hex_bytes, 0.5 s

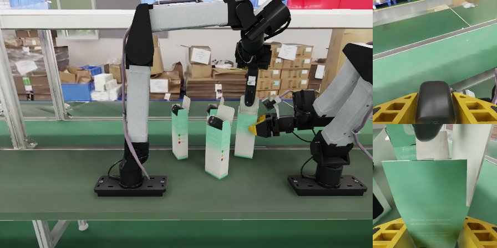R 236 301 788, -91 23 33, 34 1 94, 39. L 216 89 780, 28 52 81, 94 2 -34, 34. Camera 420, 0 35 94, 100 0 0

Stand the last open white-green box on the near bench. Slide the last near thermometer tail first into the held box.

80080080080080080098A5DD7E196880C8107EFFFF
